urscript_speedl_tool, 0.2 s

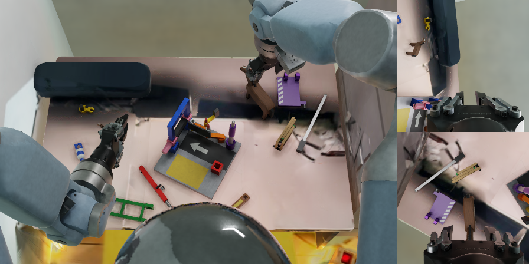R 165 1046 651, 6 99 15, -88 12 -46, 57. L -159 977 495, 20 49 85, 8 -87 48, 23. Camera 1215, 0 90 43, 100 0 0

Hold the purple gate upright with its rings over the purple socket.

speedl(in_tool([-0.012, -0.087, 0.055, 0.08, -0.11, 0.37]), a=5) # right
rq_move(113) # right
speedl(in_tool([-0.029, 0.024, -0.018, -0.12, -0.15, 0.41]), a=5) # left
rq_move(200) # left
